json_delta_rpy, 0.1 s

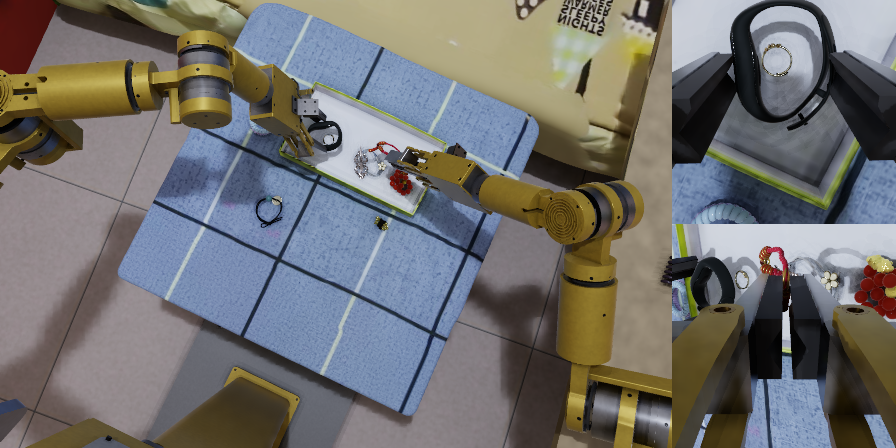R 573 -67 111, 17 57 -80, -9 -80 -59, 3. L 574 85 55, 16 -33 -93, -90 -43 0, 49. Camera 299 -74 1057, 13 6 -99, 42 -91 0

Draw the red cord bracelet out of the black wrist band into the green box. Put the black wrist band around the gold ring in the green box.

{"right": {"position": {"x": 14.1, "y": -5.0, "z": -9.4}, "rotation": {"roll": 2.1, "pitch": 0.3, "yaw": 0.5}, "grip": 0.00}, "left": {"position": {"x": 3.7, "y": -0.9, "z": -5.2}, "rotation": {"roll": 0.1, "pitch": -0.1, "yaw": -0.1}, "grip": 0.49}}
